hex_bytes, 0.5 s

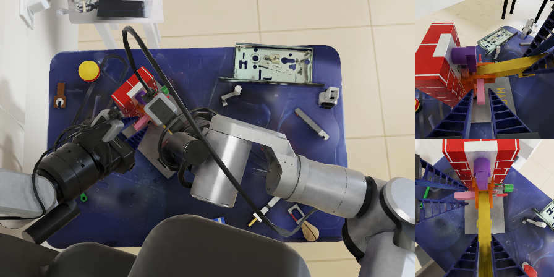R -57 979 191, -34 88 34, 70 0 71, 18. L -134 998 215, 60 53 60, 71 0 -70, 26. Camera 1166, 0 98 18, 100 0 0

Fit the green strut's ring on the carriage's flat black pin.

800800800800800800FFF7F57FA6E98047E07DBBD2
